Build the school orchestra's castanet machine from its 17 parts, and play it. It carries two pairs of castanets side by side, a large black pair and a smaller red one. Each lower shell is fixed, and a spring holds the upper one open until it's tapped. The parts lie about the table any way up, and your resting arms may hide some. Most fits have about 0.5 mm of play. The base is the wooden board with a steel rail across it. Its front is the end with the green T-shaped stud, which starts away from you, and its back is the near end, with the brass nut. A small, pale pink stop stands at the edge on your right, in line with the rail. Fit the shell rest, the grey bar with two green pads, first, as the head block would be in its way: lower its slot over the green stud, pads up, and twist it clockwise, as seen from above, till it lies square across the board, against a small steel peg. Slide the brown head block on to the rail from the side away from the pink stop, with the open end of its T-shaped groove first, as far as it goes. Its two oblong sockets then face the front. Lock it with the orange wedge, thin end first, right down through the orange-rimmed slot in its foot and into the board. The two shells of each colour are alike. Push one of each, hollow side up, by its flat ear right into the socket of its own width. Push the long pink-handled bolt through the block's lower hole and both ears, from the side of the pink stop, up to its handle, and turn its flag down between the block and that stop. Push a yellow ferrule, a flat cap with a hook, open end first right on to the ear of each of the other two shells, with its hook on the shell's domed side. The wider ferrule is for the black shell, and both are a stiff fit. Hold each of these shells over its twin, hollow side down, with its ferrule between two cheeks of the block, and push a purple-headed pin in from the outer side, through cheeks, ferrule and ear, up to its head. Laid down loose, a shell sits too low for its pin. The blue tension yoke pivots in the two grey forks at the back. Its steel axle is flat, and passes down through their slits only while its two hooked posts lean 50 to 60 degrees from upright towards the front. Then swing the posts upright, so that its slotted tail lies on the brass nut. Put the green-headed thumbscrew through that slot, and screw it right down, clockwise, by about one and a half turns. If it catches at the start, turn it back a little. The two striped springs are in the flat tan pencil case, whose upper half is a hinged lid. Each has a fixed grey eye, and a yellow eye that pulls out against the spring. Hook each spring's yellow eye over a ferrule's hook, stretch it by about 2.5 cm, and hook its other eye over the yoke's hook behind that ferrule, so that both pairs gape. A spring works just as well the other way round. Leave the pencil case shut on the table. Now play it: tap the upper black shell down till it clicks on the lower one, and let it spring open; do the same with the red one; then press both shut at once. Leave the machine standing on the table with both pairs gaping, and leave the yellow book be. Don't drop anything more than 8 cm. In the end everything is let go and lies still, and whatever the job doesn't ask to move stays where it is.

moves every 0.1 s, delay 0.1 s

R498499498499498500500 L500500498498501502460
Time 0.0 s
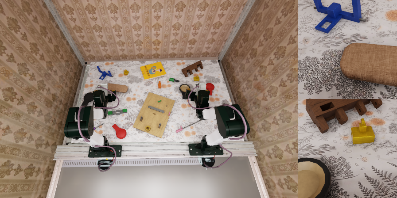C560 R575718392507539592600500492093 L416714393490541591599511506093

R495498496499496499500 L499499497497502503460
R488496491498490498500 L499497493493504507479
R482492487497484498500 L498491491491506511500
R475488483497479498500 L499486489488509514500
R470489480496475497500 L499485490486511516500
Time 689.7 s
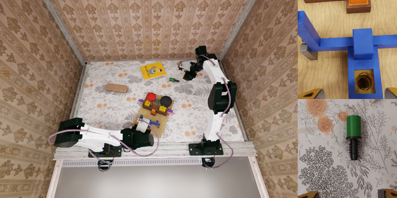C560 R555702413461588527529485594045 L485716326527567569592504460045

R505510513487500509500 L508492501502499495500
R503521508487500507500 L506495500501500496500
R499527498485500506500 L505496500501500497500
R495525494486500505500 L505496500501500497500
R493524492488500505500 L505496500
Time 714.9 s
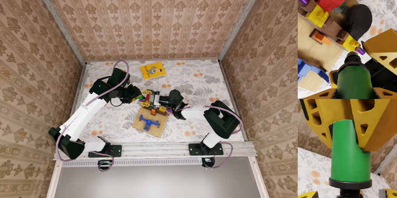C560 R482680357402497519517448584047 L478672354554579529573439530025

R505500500 L496499501
R507500499 L494499501
R510502498 L493499501
R513504498 L491499501
R516506498 L489499501
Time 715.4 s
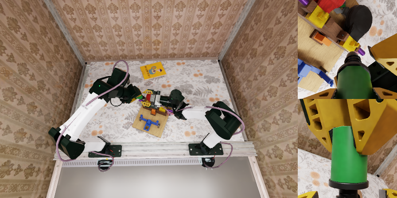C560 R484679357402497518517448584047 L478672355554579530573439530025

R517505498 L487499499
R521506496 L486499498
R523506495 L484499496499503500490
R526505493 L483500493498503501490
R528503493 L484500490497503501490
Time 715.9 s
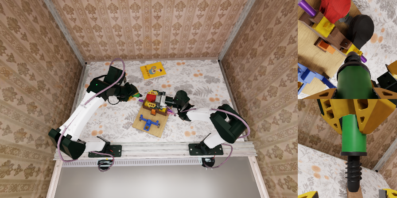C560 R492680356402498519518448584047 L473672358553579532572439532025

R528498499497502500500 L491504484492502502490
R527493506495504499500 L497507478488500502490
R523487517492507497500 L504510473485498503490
R520487525488510495500 L509513471482495505490
R515487527487510495500 L509513473482494505490
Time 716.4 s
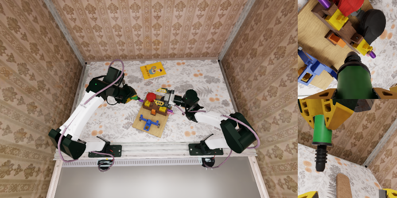C560 R503675358403497525523447582047 L472675354550583525574444538025

R514485531487511495500 L507515475482490508490
R515485534486513495500 L506514476482487510490
R513490532487512495500 L504510479485488510490
R511493526488511496500 L504512478486486512490
R510497522489509497500 L505513475486485515490
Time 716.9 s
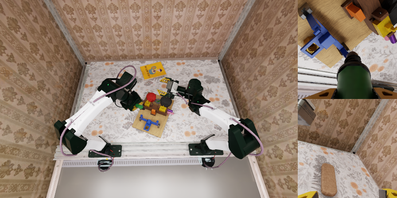C560 R507666368407504536530453583047 L479682344542590509574460553025

R507499516491508498500 L508516470486483518490
R506498512494506499500 L509518469486481520490
R503500509495504500500 L506519472489480521490
R503498507497504501500 L503518474492480522490
R503495507498503501500 L498517481495483519490
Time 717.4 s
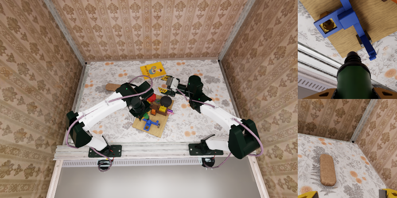C560 R509667371409511540532457585047 L487691332524597498572483568025

R503495507498503501500 L494516487498486517490
R502494507499503501500 L489516495500489513490
R502493507499503502500 L488517498501492511490
R502493507499503502500 L487521500501494510490
R502493507499503502500 L489524500501496510490
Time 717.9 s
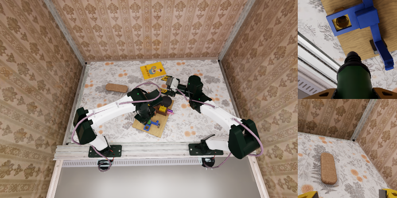C560 R509667371409511540532458585047 L490697328512599498564494576025

R502493507499503502500 L490524501501497509490
R502493507499503502500 L491521501501498508490
R502493507499503502500 L491517501501498507490
R502494507500503501500 L492514501501499507490
R502496505 L491513500501499507490
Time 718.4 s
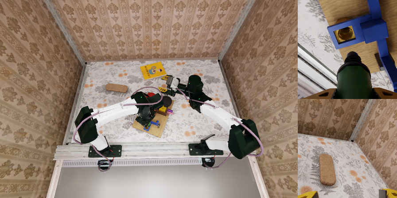C560 R509666372409511541533459585047 L490704328509600499563495578025

R501500503 L490513499500499507490
R501501502 L489512499500499507490
R500502502 L489511499500499507490
R500501502 L489511499500499508490
R500502501 L489509499500499508490
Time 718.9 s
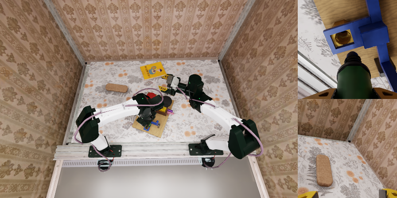C560 R510665372410510542535458584047 L490708328508600500562495578026

L488507499500499507490
R500502501 L487505498500499507490
L487504498500499507490
L487503498500499507490
L487503498499499507490
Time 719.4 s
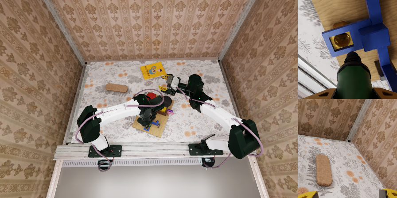C560 R510665372410510542535458584047 L490709329507600500562495578026

L487503498499499507490
L487503498499499507490
L487503498499499507490
L487503498499499506490
L488502498499500506490
L488502497499500506490
L489502497499500506490
L489502497499500505490
L489502497499500505490
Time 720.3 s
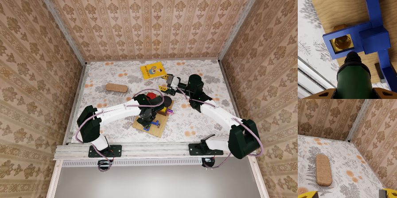C560 R510665372410510542535458584047 L490709329506600501562496579026

L490502497499500505490
L490501497499500505490
L490501497499500505490
L490501497499500505490
L490501497498500505490
L490501496498500505490
L492501497499500504490
L493501498499500503490
L494501498499500503490
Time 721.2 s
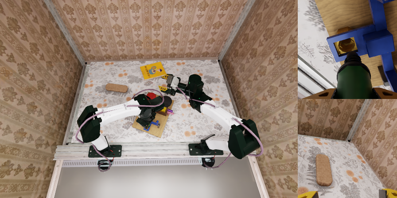C560 R510665372410510542535459584047 L489709329504600500562497579026

L494501498499500503490
L494501498499500503490
L494501498499500503490
L494501498499500503490
L494501498
L496500499
L497500499
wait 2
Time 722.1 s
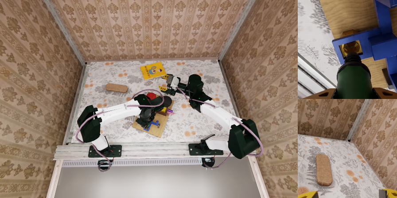C560 R510666373410510542535459584047 L488710328502600500562499579026

hold
L499501500
L499502500
L499505500501499501490
L500507500
L501507500
L503507501501499500490
L504506502
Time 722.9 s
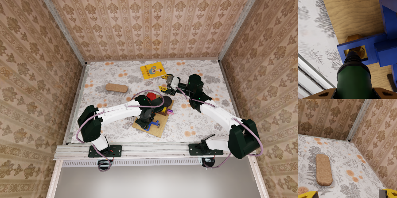C560 R510666373410510542535459584047 L486711328499600499561501579026

L505505502
L506504502
L506504502
L506503502
L505503502
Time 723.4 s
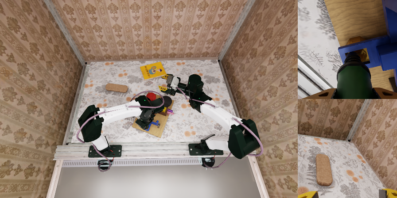C560 R510666373410510542535459584047 L486712327498600499561502579026

L505502502
L505502502
L505501502
L505502502
L505501502
L505501502
L505501502
L505501502
L505502502
L505501502
L504501502
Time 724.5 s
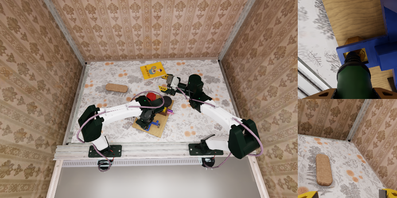C560 R510666373410510542535459584047 L487713328499600500561501579026

L503501501
L503501501
L503501501
L503500501
L502500501
L502500501
L502500501
L502500501
L502500501
L502500501
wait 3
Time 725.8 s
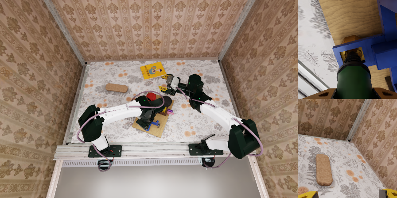C560 R510666373410510542535459584047 L487713328500600500561500579026

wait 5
L500501500
hold
L500502500
hold
L500502500
L501502500
L501503500
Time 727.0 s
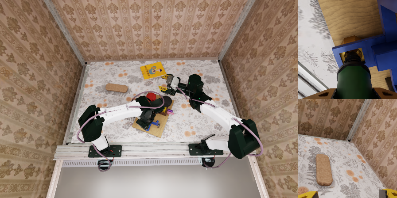C560 R510666373410510542535459584047 L487713328500600500561500579026

L501503500
L501504500
L501504500
L501503500
L501503500
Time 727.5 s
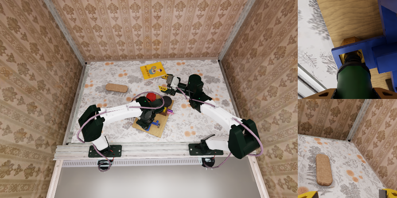C560 R510666373410510542535459584047 L487714328500600501561500579026

hold
hold
hold
hold
L500502500
L500502500
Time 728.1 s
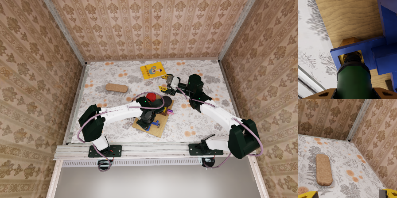C560 R510666373410510542535459584047 L488715328500600501561499579026

L500503499
L500504499
L500505500
L500505500
L500505500
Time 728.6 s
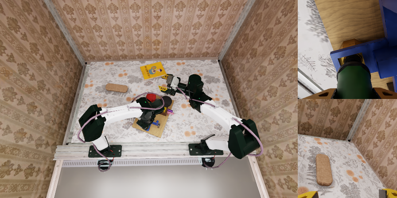C560 R510666373410510542535459584047 L487716328500600501561499579026

L500504500
L500504500
L500504500
L500504500
L500504500
L500504500
L500504500
L500504500
L500504500
L500504499
L500504500
L500504500
L500504499
L500504500
L500505500500508501508
L500506500500516501500
L500506500500539501500
L500506500500559501500
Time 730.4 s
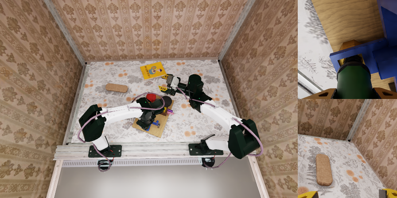C560 R510666373410510542535459584047 L487717328500600501566499575026

L501506499500573501500
L501506499500581501500
L501506499500585502500
L500505499500586502500
L499506500500572502500
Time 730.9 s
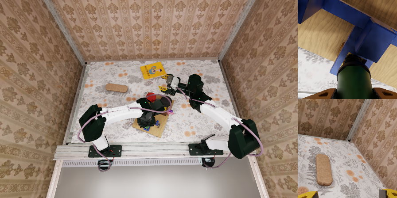C560 R510666373410510542535459584047 L489717329501600501600499500026

L499507500499557502500
L499507500499560502500
L499506500499569502500
L499506499499578502500
L499506500500583503500
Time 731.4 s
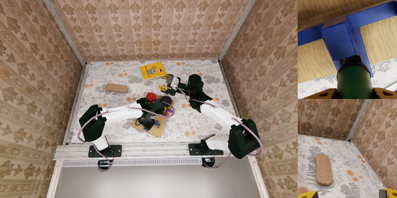C560 R510666373410510542535459584047 L490717330501600500571500430026

L499506500500585502500
L499505500500587503500
L499506500500572502500
L499507501500557502500
L499506501499560502500
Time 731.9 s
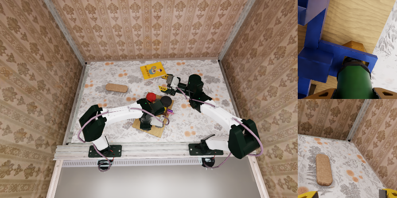C560 R510666373410510542535459584047 L492718328500600500486500401026

L499506501500569502500
L499506501500578502500
L499506501500583502500
L499506501500579502500
L499505501500575502500
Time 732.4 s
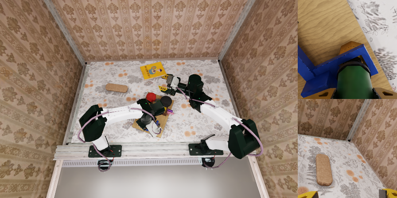C560 R510666373410510542535459584047 L491718326499600500418499443026

L499505501500553502500
L499505501499533501500
L499504501499518501500
L499504501499510501500
L499504501499506501500
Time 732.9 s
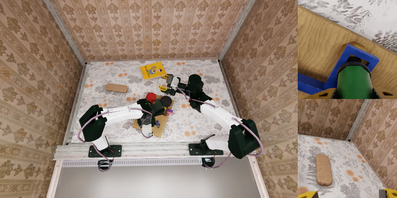C560 R510666373410510542535459584047 L491718326499600501400499490026

L500504501499504501500
L500504501499503500500
L500504501499503500500
L500504501
L499504501
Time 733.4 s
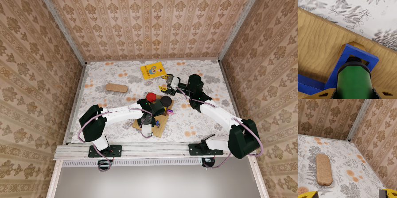C560 R510666373410510542535459584047 L491718326498600501400499493026

L499504501
L500504501
L500504501
L500504501499502500516
L500504501499502501516
L500502500499502500510
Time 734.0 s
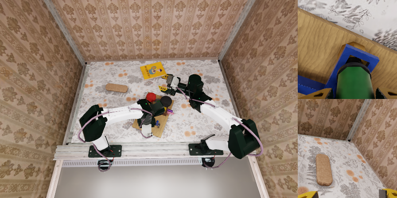C560 R510666373410510542535459584047 L490719326498600501400498493036

hold
L500498501
L500498500
L500494500
L500490500
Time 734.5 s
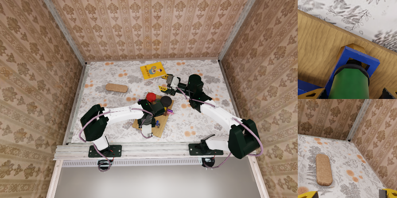C560 R510666373410510542535459584047 L490720326497600501400497493041

L499490501499478499500
L499490500500455499500
L500490500500435498500
L500490500500424498500
L500490500499419498500
L500490500499416497500
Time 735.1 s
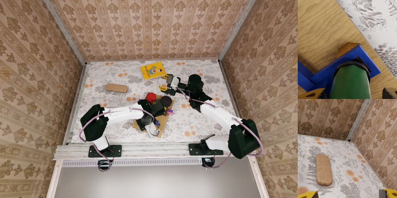C560 R510666373410510542535459584047 L491720327497600501420498440041

L500490500499415497500
L501490499499414497500
L501490499499414497500
L501490499499414497500
L502490500500413497500
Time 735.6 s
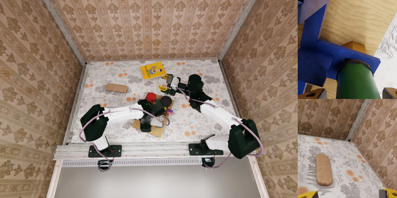C560 R510666373410510542535459584047 L491720328498600501508501400041

L502490500500413497500
L502490500500413497500
L502490501500413497500
L502490501500414497500
L502490501500414497500
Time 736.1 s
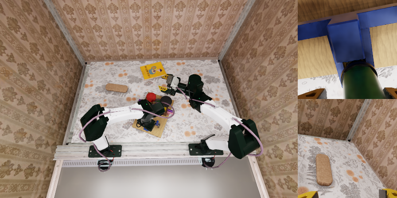C560 R510666373410510542535459584047 L489720329498600501589502455041

L502490501500414497500
L502490501500413497500
L502490501500423497500
L502490501500433497500
L502490500499455497500
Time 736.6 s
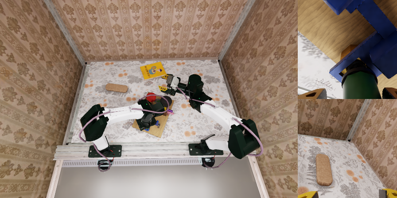C560 R510666373410510542535459584047 L487720328498600502587501549041

L502490501499472498500
L502490500499485498500
L502490500499492498500
L502490500499495498500
L502490500499497498500
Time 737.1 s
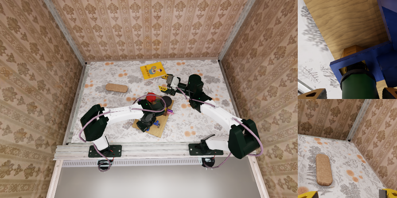C560 R510666373410510542535459584047 L487720328498600502569500572041

L502490500499498498500
L502490501
L502490501
L502490501
L502490500
L502490500
L502490500
L502490500499499498495
L502490500499499498495
L502490500499499498495
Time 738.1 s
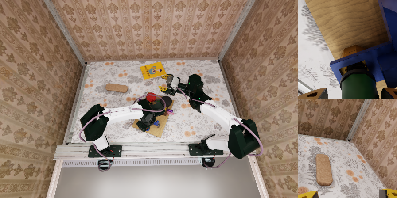C560 R510666373410510542535459584047 L487720328498600502568500573039

L502490500499499498495
L502491500499499498495
L501493499499499498495
L500495499499499499495
L500496499499500499495
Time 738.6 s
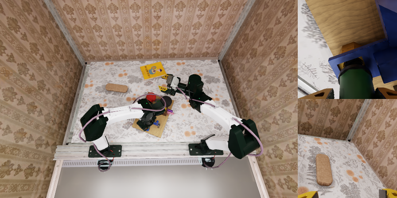C560 R510666373410510542535459584047 L488719328498600501568500573030

L501496499500500499495
L501497499500500499495
L500497499500500499495
L501497499500500499495
L500497499500500499495
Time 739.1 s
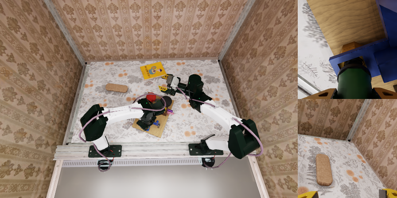C560 R510666373410510542535459584047 L488718328498600501568500574026

L500498499500508499508
L501499499500516499500
L500499499499539499500
L501499499499559500500
L501499499499575500500
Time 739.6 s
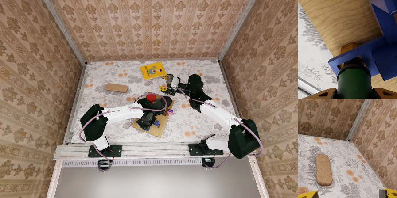C560 R510666373410510542535459584047 L488718329499600501579500561026

L500499498499582500500
L500499498499587500500
L500499497499589501500
L500500497499574501500
L499500497500559501500
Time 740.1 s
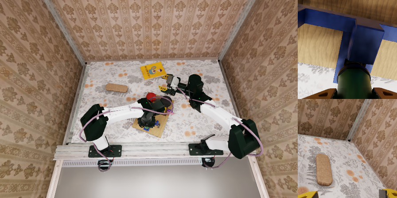C560 R510666373410510542535459584047 L489719330499600500597501475026

L499500498500562501500
L498500498500571501500
L498500498500581501500
L498500498500585502500
L497500498500588502500
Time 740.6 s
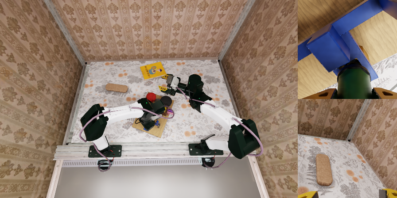C560 R510666373410510542535459584047 L491719330500600499551500414026

L497500499500589502500
L497500499501574502500
L497501500501559501500
L497500500502562501500
L497500500502571501500
